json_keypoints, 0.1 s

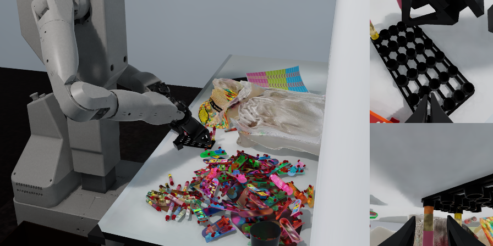R 519 -30 35, 49 43 -76, -66 75 -1, 35. L 397 27 26, 63 -46 -62, -59 -80 -1, 4. Camera 975 -1714 903, -28 87 -41, 95 31 0
{"right": {"points": [460.6, -81.2, 126.2, 537.8, -50.7, 35.2, 501.2, -9.6, 34.6]}, "left": {"points": [321.2, 82.6, 100.0, 390.0, 17.5, 25.5, 404.2, 36.6, 25.6]}}

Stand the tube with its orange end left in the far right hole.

{"right": {"points": [444.7, -96.6, 152.1, 532.7, -78.7, 61.2, 474.6, -13.1, 60.2]}, "left": {"points": [325.1, 80.7, 113.7, 392.4, 15.7, 37.7, 406.5, 34.4, 37.7]}}
